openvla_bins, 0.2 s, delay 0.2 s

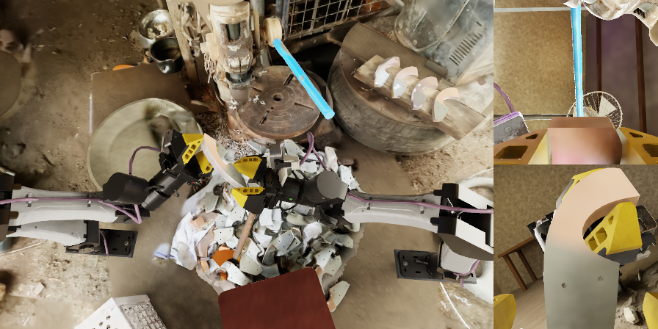R -20 31 602, -96 -22 -20, -1 -64 77, 77. L -86 -42 577, 72 -66 -21, -57 -39 -73, 39. Camera 1021, -4 -39 -92

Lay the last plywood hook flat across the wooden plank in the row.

128 128 128 128 128 128 102 128 128 128 128 128 128 0
